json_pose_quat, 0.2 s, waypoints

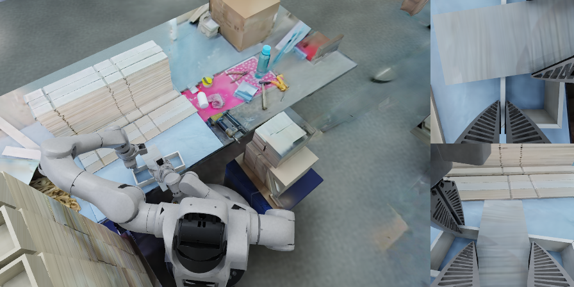R 389 302 71, 54 46 -71, 64 -77 -1, 94. L 369 422 46, 0 0 -100, -86 -52 0, 7. Camera -154 -27 1358, 48 2 -88, 9 -100 3
{"right": {"position": [0.389, 0.302, 0.071], "rotation": [0.135, -0.868, -0.315, -0.360], "gripper": 0.094}, "left": {"position": [0.369, 0.422, 0.046], "rotation": [0.000, 0.871, -0.491, 0.000], "gripper": 0.007}}

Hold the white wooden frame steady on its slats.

{"right": {"position": [0.386, 0.303, 0.065], "rotation": [0.133, -0.867, -0.319, -0.359], "gripper": 0.090}, "left": {"position": [0.368, 0.422, 0.046], "rotation": [0.000, 0.871, -0.492, 0.000], "gripper": 0.003}}
